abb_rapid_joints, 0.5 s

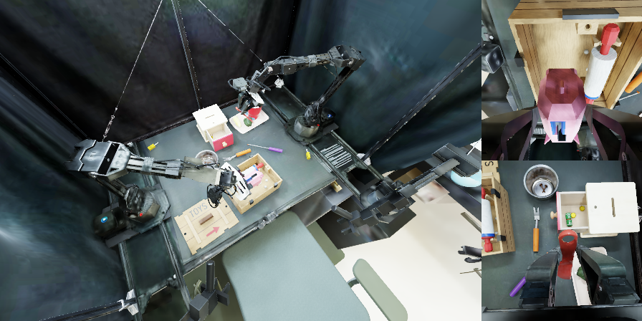R joints -28 -18 26 16 49 -32, 134 -111 226, 7 57 -82, 100 -4 6, 22. L joints -31 3 14 25 47 132, -175 41 164, 4 -52 -85, 100 7 1, 49. Camera -434 216 837, 45 -26 -85, -50 -87 0
T_ROB_R: MoveAbsJ [-27.7,-17.5,25.5,16.0,48.7,-32.4], vmax, fine, tool0;
T_ROB_R: g_MoveTo 21.8;
T_ROB_L: MoveAbsJ [-30.7,3.0,14.5,24.6,47.5,132.1], vmax, fine, tool0;
T_ROB_L: g_MoveTo 49.3;

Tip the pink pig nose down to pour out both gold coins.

T_ROB_R: MoveAbsJ [-29.4,-16.4,22.7,17.6,51.5,-31.3], vmax, fine, tool0;
T_ROB_R: g_MoveTo 0.2;
T_ROB_L: MoveAbsJ [-30.4,3.6,13.9,24.0,47.6,132.2], vmax, fine, tool0;
T_ROB_L: g_MoveTo 7.2;
